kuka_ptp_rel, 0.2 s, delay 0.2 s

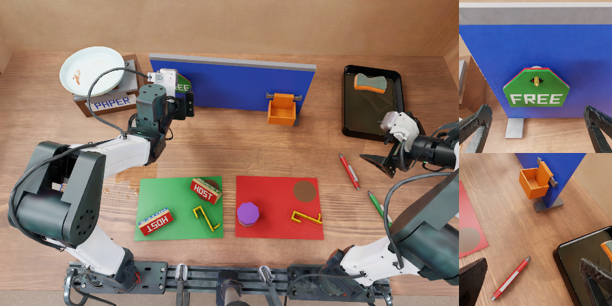R joints -41 93 71 -63 -52 -106, 303 -354 181, 56 55 -62, 81 -52 27, 94. L joints -14 98 46 31 -9 -3, 470 158 148, 93 -8 -37, -8 -100 0, 94. Camera -47 1 799, 45 0 -89, 1 -100 1

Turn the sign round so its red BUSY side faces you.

R: GRIP(94.7)
L: PTP_REL {A1 0.20, A2 1.29, A3 1.01, A4 0.32, A5 0.21, A6 0.08}
L: GRIP(94.5)
